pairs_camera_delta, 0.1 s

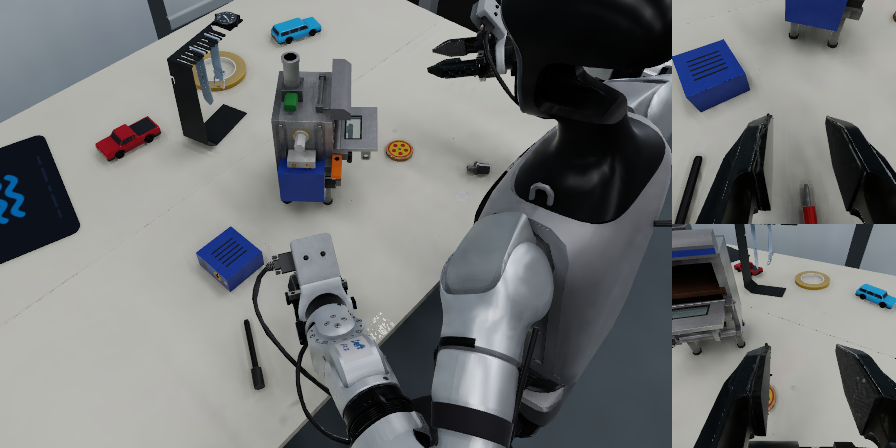R 160 -258 892, -92 -1 39, 26 -76 59, 44. L -33 67 749, -21 -35 91, 97 -22 14, 34. Camera 711, 0 -61 -79

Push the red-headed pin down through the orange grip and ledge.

R: position x=+2 y=-2 z=+2 rotation rx=-0.1 ry=+0.4 rz=+0.3 grip=+1 | L: position x=+7 y=+34 z=-6 rotation rx=+0.1 ry=-2.8 rz=-1.0 grip=+1
